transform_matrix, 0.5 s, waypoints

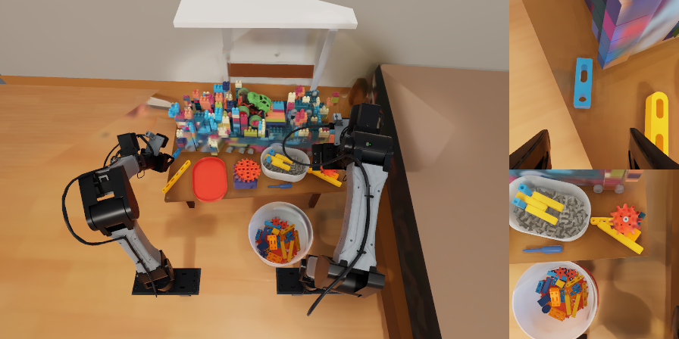R 274 -272 609, 48 0 -88, 1 -100 1, 98. L 444 290 354, 61 -31 -73, -39 -92 6, 48. Camera -122 -49 1233, 50 -1 -86, -1 -100 0
right matrix: 0.880 0.014 0.475 0.274 0.015 -1.000 0.001 -0.272 0.475 0.006 -0.880 0.609; gripper: 0.098
left matrix: 0.690 -0.387 0.611 0.444 -0.246 -0.920 -0.305 0.290 0.681 0.060 -0.730 0.354; gripper: 0.048

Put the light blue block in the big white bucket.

right matrix: 0.879 0.014 0.476 0.275 0.015 -1.000 0.001 -0.272 0.476 0.006 -0.880 0.609
left matrix: 0.652 -0.410 0.638 0.451 -0.247 -0.910 -0.332 0.296 0.717 0.059 -0.695 0.357; gripper: 0.047
